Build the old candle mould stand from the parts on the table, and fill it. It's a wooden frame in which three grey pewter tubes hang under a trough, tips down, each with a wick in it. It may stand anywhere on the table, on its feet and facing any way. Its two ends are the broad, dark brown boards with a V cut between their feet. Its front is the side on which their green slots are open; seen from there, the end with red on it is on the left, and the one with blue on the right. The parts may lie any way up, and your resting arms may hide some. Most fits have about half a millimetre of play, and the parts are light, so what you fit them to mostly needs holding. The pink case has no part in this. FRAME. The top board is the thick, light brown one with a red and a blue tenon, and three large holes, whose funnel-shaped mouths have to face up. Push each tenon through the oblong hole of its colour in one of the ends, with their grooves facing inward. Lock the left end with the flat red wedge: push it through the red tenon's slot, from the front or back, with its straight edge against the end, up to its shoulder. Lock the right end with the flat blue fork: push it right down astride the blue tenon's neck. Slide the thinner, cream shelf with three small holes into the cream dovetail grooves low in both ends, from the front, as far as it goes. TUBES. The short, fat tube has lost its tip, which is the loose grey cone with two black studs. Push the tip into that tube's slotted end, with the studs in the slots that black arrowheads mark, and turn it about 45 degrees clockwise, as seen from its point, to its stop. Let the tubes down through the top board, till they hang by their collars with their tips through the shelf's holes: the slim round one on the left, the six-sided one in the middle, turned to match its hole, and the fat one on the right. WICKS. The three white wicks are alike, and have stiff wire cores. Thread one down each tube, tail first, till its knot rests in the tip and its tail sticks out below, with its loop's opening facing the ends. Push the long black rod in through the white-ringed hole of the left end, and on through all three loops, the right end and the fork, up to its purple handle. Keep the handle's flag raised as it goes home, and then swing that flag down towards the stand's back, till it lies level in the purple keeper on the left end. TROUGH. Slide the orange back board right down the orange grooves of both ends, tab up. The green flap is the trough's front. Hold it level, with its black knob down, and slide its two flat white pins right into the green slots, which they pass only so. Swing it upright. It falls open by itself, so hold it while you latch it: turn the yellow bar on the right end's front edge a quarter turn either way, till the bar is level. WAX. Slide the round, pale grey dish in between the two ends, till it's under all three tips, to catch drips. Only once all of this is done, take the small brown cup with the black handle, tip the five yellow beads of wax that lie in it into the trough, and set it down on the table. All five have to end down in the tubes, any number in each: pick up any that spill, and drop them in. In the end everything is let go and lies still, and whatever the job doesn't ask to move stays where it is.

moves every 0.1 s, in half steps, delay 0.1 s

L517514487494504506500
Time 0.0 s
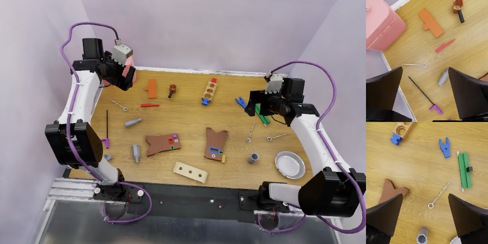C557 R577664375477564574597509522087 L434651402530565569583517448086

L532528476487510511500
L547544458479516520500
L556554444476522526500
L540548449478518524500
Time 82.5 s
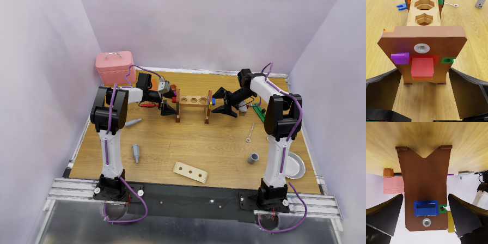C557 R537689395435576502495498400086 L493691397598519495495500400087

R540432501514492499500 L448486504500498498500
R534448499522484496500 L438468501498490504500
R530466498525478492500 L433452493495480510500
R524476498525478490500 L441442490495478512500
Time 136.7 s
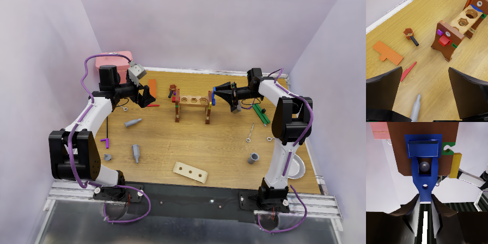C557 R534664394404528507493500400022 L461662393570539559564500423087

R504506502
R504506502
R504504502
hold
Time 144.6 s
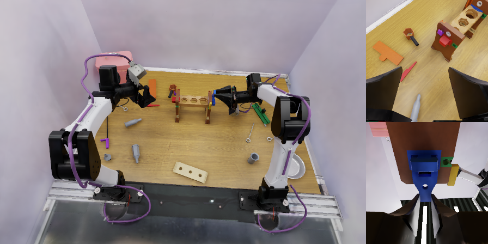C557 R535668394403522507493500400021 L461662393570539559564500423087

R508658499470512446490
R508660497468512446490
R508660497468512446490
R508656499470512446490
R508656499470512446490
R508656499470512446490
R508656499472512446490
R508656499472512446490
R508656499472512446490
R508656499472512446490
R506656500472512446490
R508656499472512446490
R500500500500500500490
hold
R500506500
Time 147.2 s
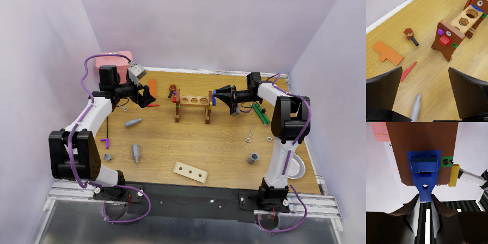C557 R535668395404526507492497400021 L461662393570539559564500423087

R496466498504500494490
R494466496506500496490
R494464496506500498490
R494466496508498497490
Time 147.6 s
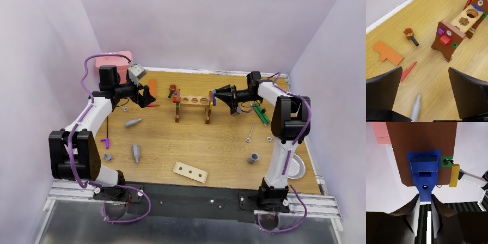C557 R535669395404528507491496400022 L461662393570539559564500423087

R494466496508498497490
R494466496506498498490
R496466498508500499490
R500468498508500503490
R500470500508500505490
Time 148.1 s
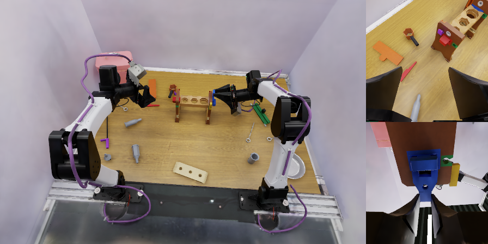C557 R534667394405531507491496400022 L461662393570539559564500423087

R500482500504498506490
R500496502
hold
R500506502
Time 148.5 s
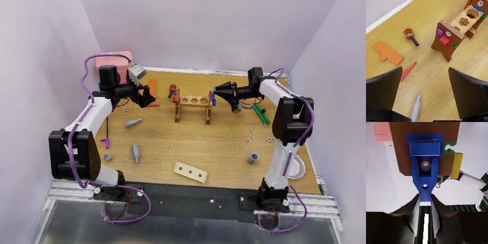C557 R534663394405531508491500400022 L461662393570539559564500423087

R500510502
R500512502
R500512502
R500512502
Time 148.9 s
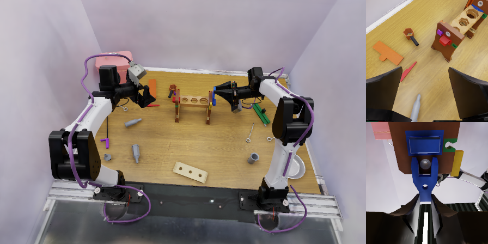C557 R534663394405529507492500400022 L461662393570539559564500423087

R502508502
R502504500
hold
hold
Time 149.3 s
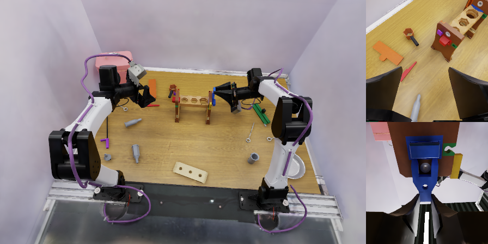C557 R534664394404529507492499400022 L461662393570539559564500423087

R500502498502502500490
R498504496504502502490
R498504496
R500502494
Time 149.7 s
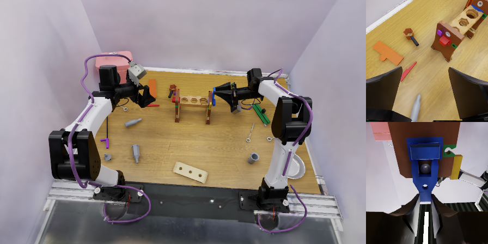C557 R534665394404529507492499400022 L461662393570539559564500423087

R500494496
R500492496
R500492496
R500490494
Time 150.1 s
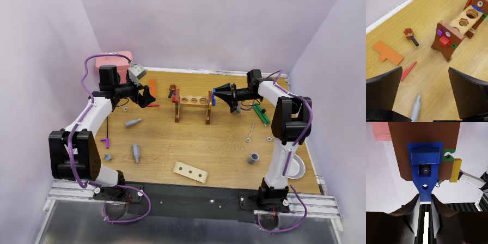C557 R534666394404529507492499400022 L461662393570539559564500423087

R500490494
R500488496
R500488496
R500488498
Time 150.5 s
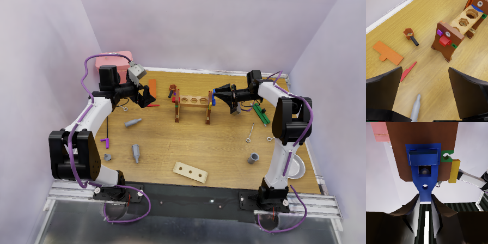C557 R534666394404528508492499400022 L461662393570539559564500423087

R498494498
hold
hold
hold
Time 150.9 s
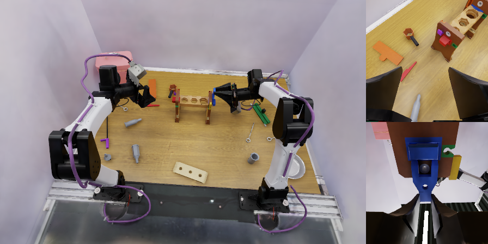C557 R534664394404528508491500400022 L461662393570539559564500423087

hold
R498506500
R498508500
R498510500
R498512500
R498514502
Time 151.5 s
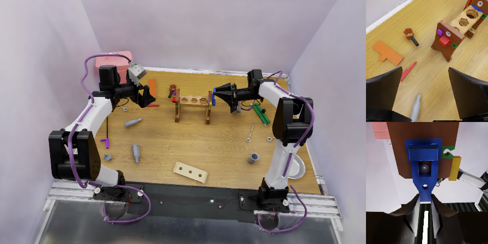C557 R534665394404528508491500400022 L461662393570539559564500423087

R498514502
R498512502
R498514502
R498512502
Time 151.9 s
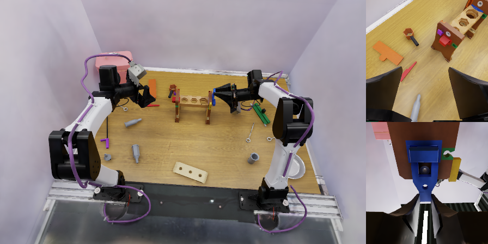C557 R534665394404528509491501400022 L461662393570539559564500423087

R498512502
R498512502
R498512502
R498512500
R498512502
R498512502
R498510500
R498510502
R498510500
R500508500
R500504500
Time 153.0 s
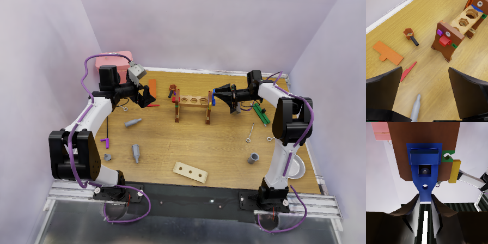C557 R534666394404528508491500400022 L461662393570539559564500423087

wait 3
R504516502498500498490
R506532504496502496490
R506546504495502492490
R508552501495504490490
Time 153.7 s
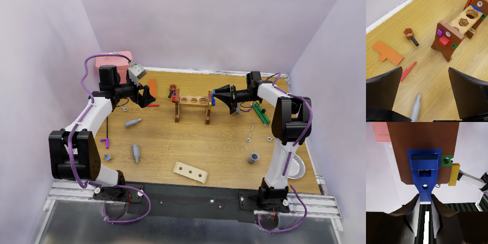C557 R534668394404528508492499400022 L461662393570539559564500423087

R508552501497504490490
R508558501495504490490
R508576503491506481490
R510596503484508473490
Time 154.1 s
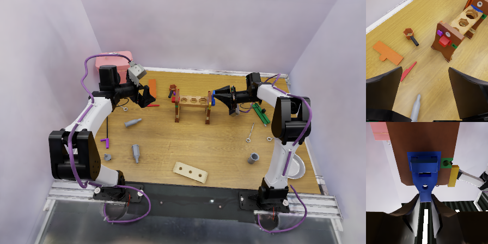C557 R534669394404525508492500400021 L461662393570539559564500423087

R512608503482510469490
R512616501479510465490
R512616501479510465490
R512614501481510465490
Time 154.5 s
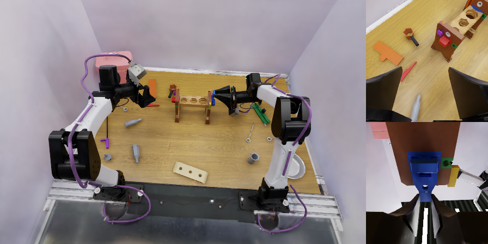C557 R534669394403524507492500400022 L461662393570539559564500423087

R510586503488508475490
R506556504493506482490
R506540504497504488490
R504522502499502492490
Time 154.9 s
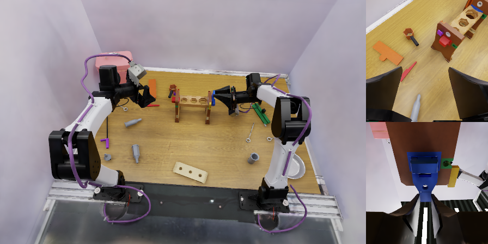C557 R534669394403524507492500400021 L461662393570539559564500423087

R504524502499502492490
R504528502499502490490
R504528502499502490490
R504528502499502490490
R504526504499502490490
R504526504499502490490
R504526504499504490490
R504526504499504490490
R504526504499504490490
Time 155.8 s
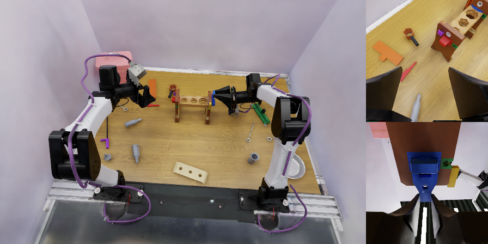C557 R534669394403523507493501400021 L461662393570539559564500423087

R506534504493504488490
R506542506491506489490
R506562506489508485490
R508584505484508479490
R510602503478510474490
R510622503475512466490
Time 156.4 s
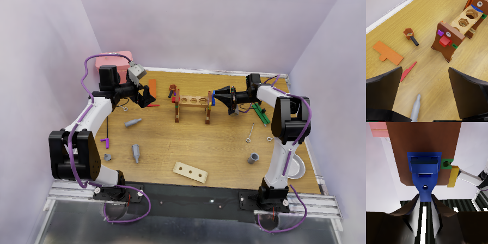C557 R534669394403522507493502400021 L461662393570539559564500423087

R512636503471514460490
R516652501469514456490
R516650503469514456490
R514648503471514456490
R514648503471514456490
R514648503469514456490
R514646503471514456490
R514646503471514456490
R516646503471514456490
R514646503471514456490
R514646503471514456490
R514646503471514456490
R514648503471514456490
R514646503471514456490
R514646503471514456490
R500500500500500500490
hold
R500506498
R500510500
R502538504491506487490
R502566506484510479490
R504594506480512473490
R506620504473514466490
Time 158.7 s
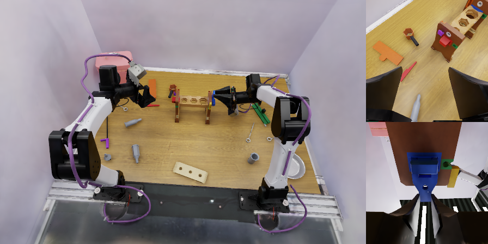C557 R534669394402521507493502400021 L461662393570539559564500423087

R508638503471514460490
R510658501466516452490
R510654503466516452490
R510652503466516452490
R510652503468516452490
R510652503468516452490
R510652503468516452490
R510652503468516452490
R510652503468516452490
R510652503468516452490
R510652503468516452490
R510652503468516452490
R510652503468516452490
R510652503468516452490
R510650503468516452490
R500500500500500500490
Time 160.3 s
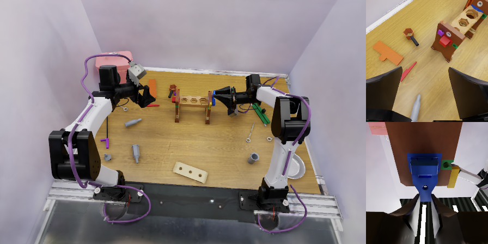C557 R534669394402520507493502400021 L461662393570539559564500423087

hold
R500506500
R500512500
R500502502
R500494502
R500494502496504494490
R500492504493504492490
R500484504493504492490
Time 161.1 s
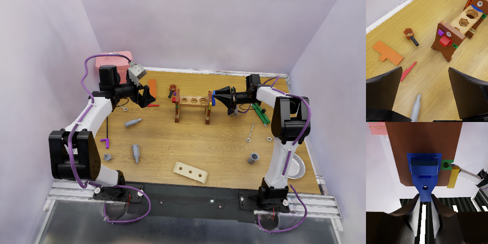C557 R534669394402520507493502400021 L461662393570539559564500423087

R500476502493504492490
R500468502496504494490
R500458502498504496490
R500454502
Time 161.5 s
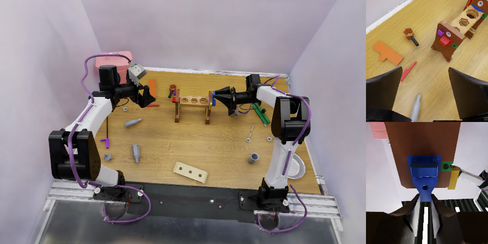C557 R534670394403523507492499400021 L461662393570539559564500423087

R500454502
R500454500
R500452500
R500454500
R500454500
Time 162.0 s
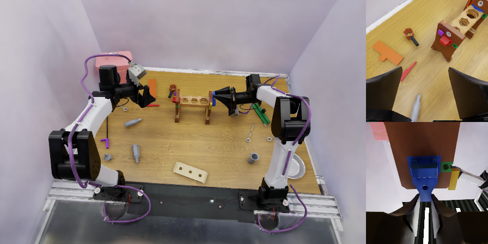C557 R534670394403524507492498400021 L461662393570539559564500423087

R500454500
R500456502506500502490
R500460502508500503490
R500468500508498505490
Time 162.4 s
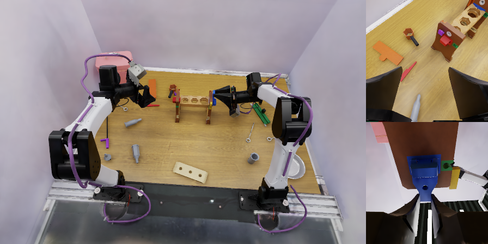C557 R534668394404526508491496401021 L461662393570539559564500423087

R500482498506498506490
R500488498506498506490
R500488498506498506490
R500488498506498506490
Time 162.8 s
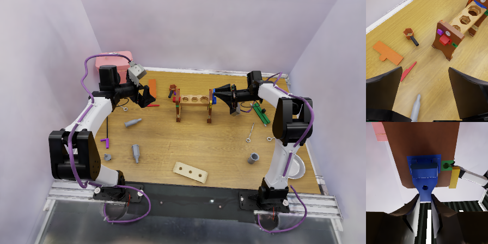C557 R534666394404527509490496401021 L461662393570539559564500423087

R500488498506498506490
R500490498504498506490
R500490498502498506490
R502492496500498506490
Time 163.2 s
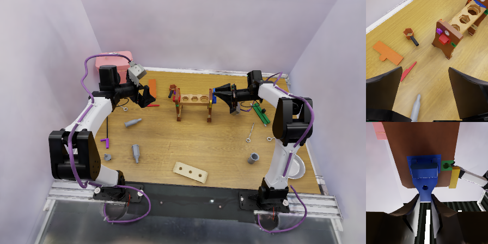C557 R534666395404526509490498401021 L461662393570539559564500423087

R500494496
R500494494
R502494496
R502496496
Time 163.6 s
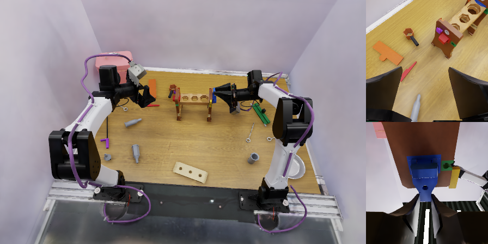C557 R534665395404525509490499400021 L461662393570539559564500423087

R502500496
R500502496
R500504498
hold
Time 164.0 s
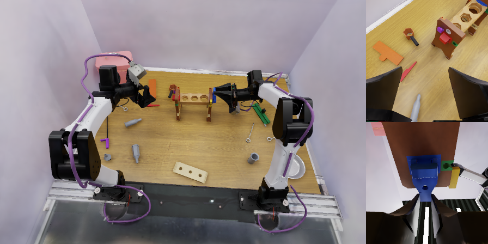C557 R534664394403524508491499400021 L461662393570539559564500423087

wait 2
R502512500
R504520502498500496490
R506524502
R504528502
R504532502500500498490
R504536504
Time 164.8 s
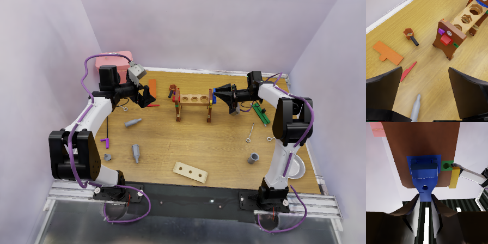C557 R534665393403524508492498400021 L461662393570539559564500423087

R504542504
R506542506500502500490
R507542508
R507544510
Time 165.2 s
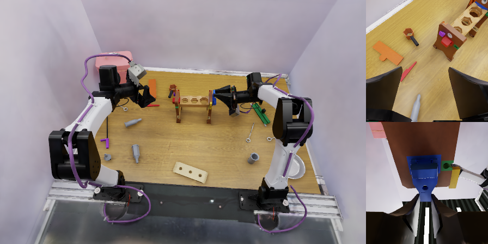C557 R534667393403523507492498400021 L461662393570539559564500423087

R507540512
R505538512498504496490
R505538512496504496490
R505538512496504496490
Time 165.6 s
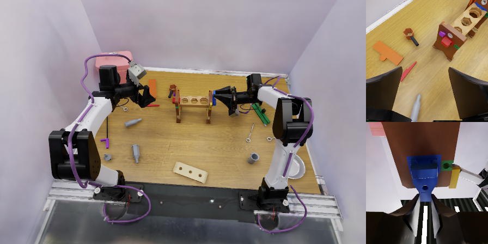C557 R534667392403522508492500400021 L461662393570539559564500423087

R505534512496504494490
R505534512496504494490
R505534512496504494490
R505534510496504494490
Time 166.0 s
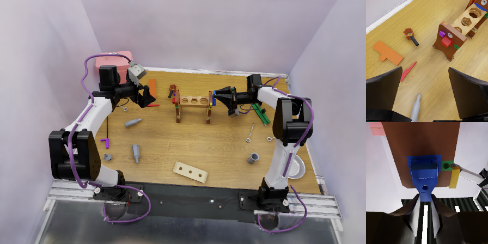C557 R534668393403521508492500400022 L461662393570539559564500423087

R503530508498504494490
R500524504498502494490
R500518504498502494490
R500518504495502492490
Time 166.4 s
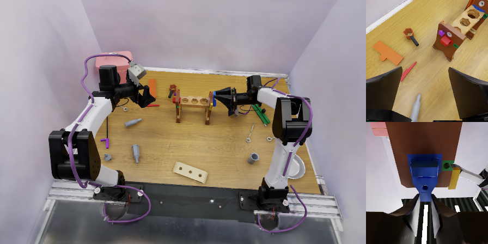C557 R535669393402520508491500400022 L461662393570539559564500423087

R500516504495502492490
R500514504496502494490
R500510504498502494490
R500506504500502494490
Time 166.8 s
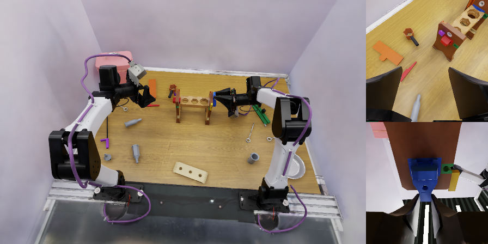C557 R535671393402521508491499400022 L461662393570539559564500423087

R500504504500502494490
R500504504
R500504504
R500504504
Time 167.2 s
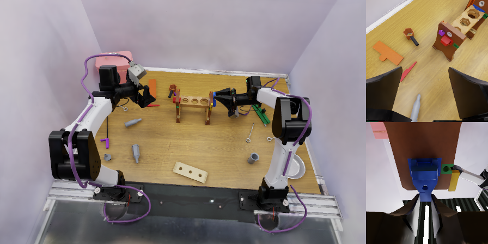C557 R535671393403521508491499400022 L461662393570539559564500423087

R500504504
hold
R498504502
R500508502
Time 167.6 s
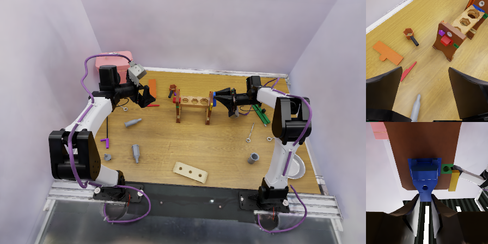C557 R535671393403522508491498400022 L461662393570539559564500423087

R500510500
R500512500
R500514500
R500516500
R500518500
R500520500
R500520500
R500520500
R500516500
R498514500
R500514500
R500514500
R500514500
R500514500
R500514500
R500514500
R498512500
R500512500
R500512500
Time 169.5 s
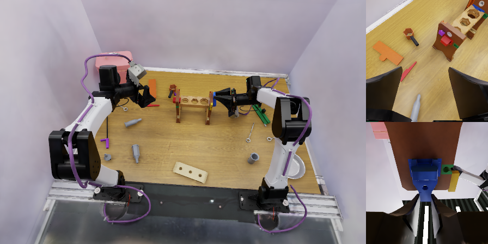C557 R535671393403522508491499400021 L461662393570539559564500423087

R500512500
R498504500500500500490
R498498498
R498498498500498500517
R498498498500498500517
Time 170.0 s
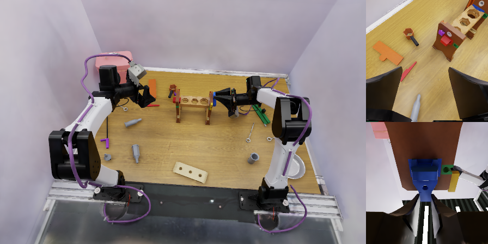C557 R535671394403522508491500400021 L461662393570539559564500423087

R498498498500498500516
R498482494502496506500
R497472492503496508500
R497470492503496508500
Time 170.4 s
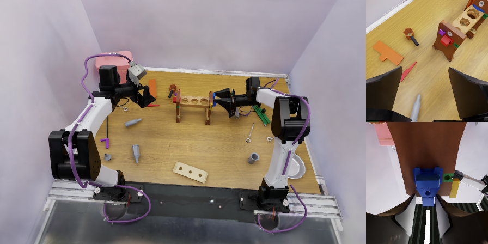C557 R535675394404526510490498401037 L461662393570539559564500423087

R497472492503496508500
R497472492503496508500
R499472492503496508500
R500474494503496508500
R500474494505496508500
R498474496504498506500
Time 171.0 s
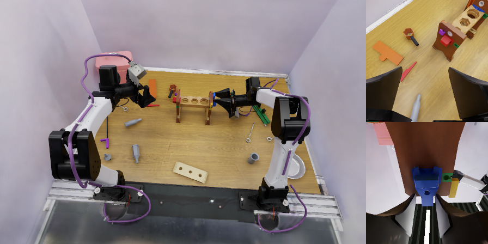C557 R535675394404526509490498401037 L461662393570539559564500423087

R500480498504498506500
R500484498
R500486500
R500490500
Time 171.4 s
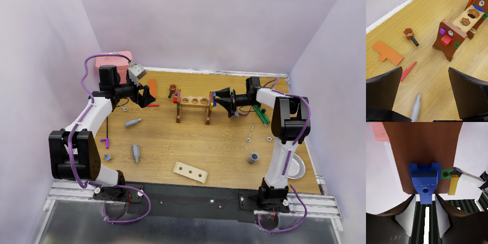C557 R535673394403523508491498400037 L461662393570539559564500423087

R500494502
hold
hold
R500504502
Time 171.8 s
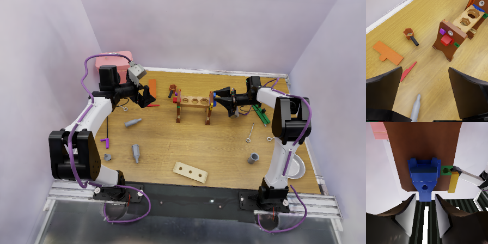C557 R535671393403522508492500400037 L461662393570539559564500423087

R500504502
hold
hold
hold
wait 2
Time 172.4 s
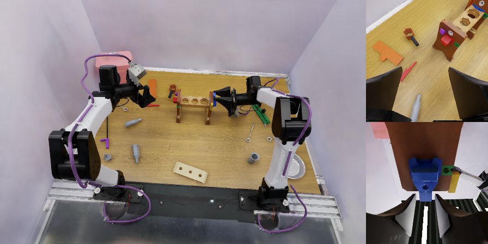C557 R535671394403522508492500400037 L461662393570539559564500423087

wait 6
R502496500
R504488500
R506482500
R506474500
R508468497
R512462495
R514442495500500496500
